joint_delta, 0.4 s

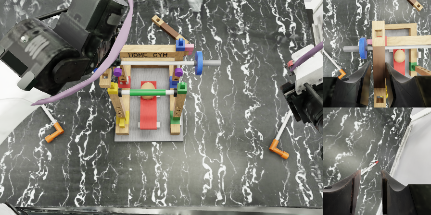R joints -5 60 55 -30 -10 -39, 322 -330 238, 82 9 -56, 39 -80 45, 32. L joints -37 101 113 -63 -26 -31, 368 92 294, 71 1 -70, 4 -100 3, 20. Camera 61 -27 803, 34 0 -94, 4 -100 2

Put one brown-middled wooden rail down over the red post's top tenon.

R500500500500500500501 L474495504483468471487
